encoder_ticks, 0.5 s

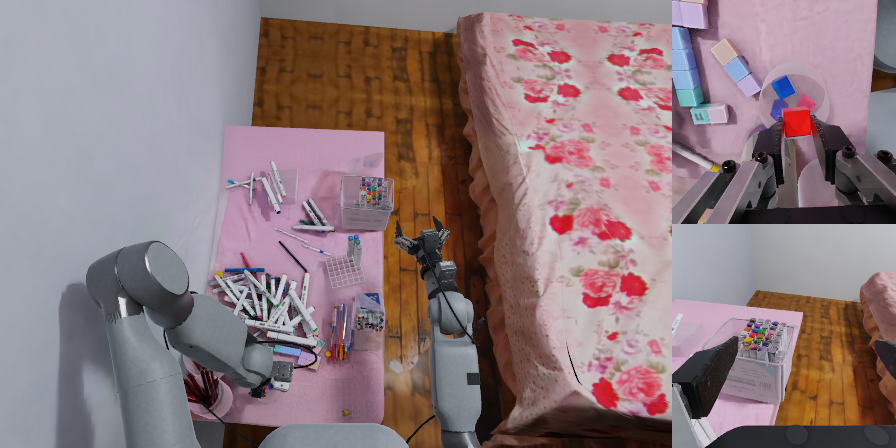R joints -57 80 32 97 7 -25 -10, 663 -217 283, 96 14 -26, 15 -99 1, 100. L joints -43 -73 134 -119 -74 26 -7, 258 195 81, 0 8 -100, -99 12 1, 20. Camera 77 -4 1336, 47 0 -88, 1 -100 0
1403,2963,2407,3151,2126,1769,1930,100,1560,1223,3571,695,1204,2343,1968,20

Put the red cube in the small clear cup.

1403,2963,2407,3151,2126,1769,1930,100,1563,1213,3580,701,1199,2330,1963,13
